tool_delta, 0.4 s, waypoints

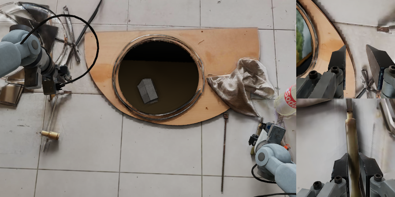R 415 1313 224, 15 91 38, 93 -1 -36, 14. L -277 1145 388, 22 98 1, -97 22 -5, 24. Camera 1331, 0 96 28, 100 0 0

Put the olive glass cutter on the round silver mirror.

R512489445500499500486 L500500500500500500501
